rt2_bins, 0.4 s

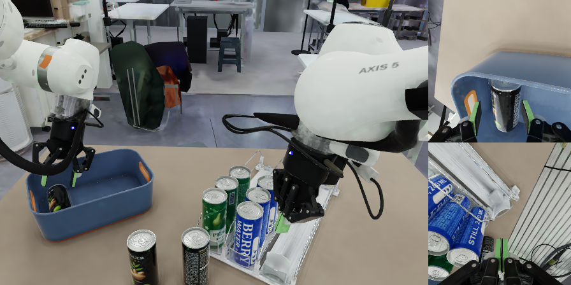R 277 -124 154, -7 20 -98, -96 -29 1, 0. L 496 380 73, -40 20 -90, 46 -80 -38, 61. Camera -153 9 562, 87 -1 -49, 0 -100 3

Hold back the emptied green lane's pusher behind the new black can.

0 118 133 99 128 128 128 255 122 131 99 129 127 130 65
